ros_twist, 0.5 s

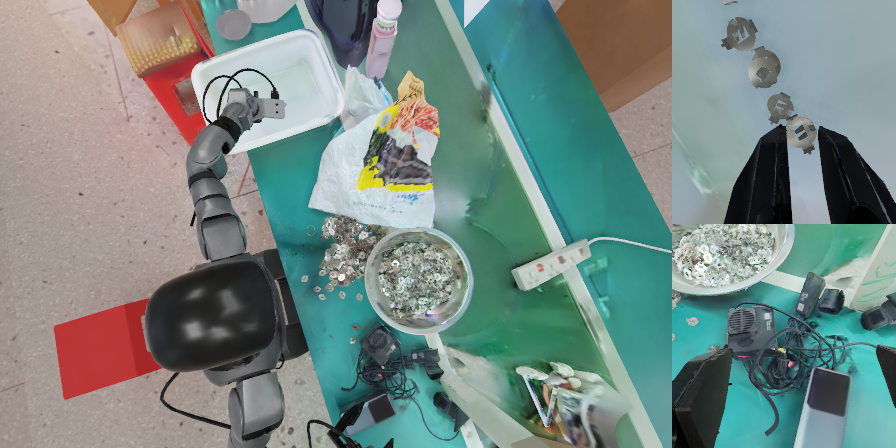R 166 -277 212, 74 32 -59, 40 -92 -1, 80. L 90 529 34, 9 31 -95, -25 -91 -32, 16. Camera 173 9 875, 5 17 -98, 96 -29 0

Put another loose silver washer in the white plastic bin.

right_twist: {linear: {x: 0.000, y: 0.000, z: 0.000}, angular: {x: 0.00, y: 0.00, z: 0.00}}
right_gripper: {position: 0.080}
left_twist: {linear: {x: 0.001, y: 0.000, z: -0.002}, angular: {x: 0.00, y: -0.01, z: 0.00}}
left_gripper: {position: 0.038}
